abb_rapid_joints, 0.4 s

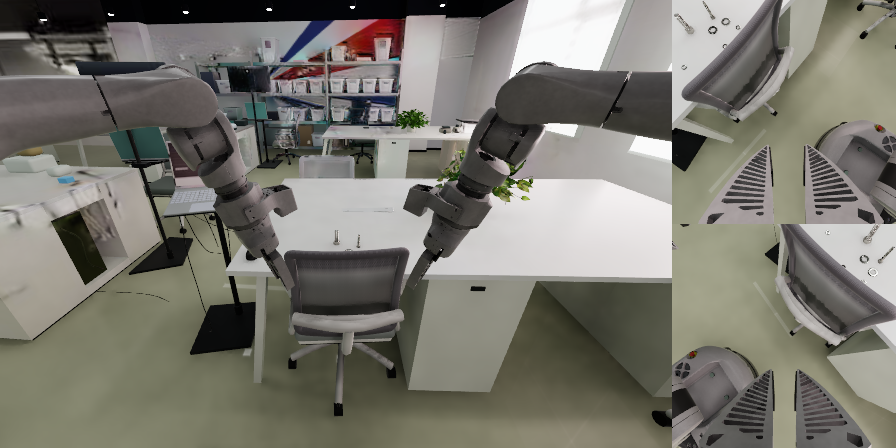R joints 60 -52 -98 -102 92 -78 12, 537 -152 239, 18 23 -96, 78 -62 0, 28. L joints -60 52 98 -102 -91 77 -13, 539 150 239, 18 -23 -95, -79 -62 0, 42. Base. Camera 43 25 630, 89 0 -45, 0 -100 0
T_ROB_R: MoveAbsJ [59.7,-52.4,-98.1,-101.8,92.0,-77.8,11.6], vmax, fine, tool0;
T_ROB_R: g_MoveTo 28.0;
T_ROB_L: MoveAbsJ [-59.7,52.3,98.5,-101.8,-91.0,76.9,-12.6], vmax, fine, tool0;
T_ROB_L: g_MoveTo 42.5;
Set_base [0.0,0.0,0.0];

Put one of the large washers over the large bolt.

T_ROB_R: g_MoveTo 28.7;
T_ROB_L: g_MoveTo 43.1;
Set_base [20.2,0.0,0.0];
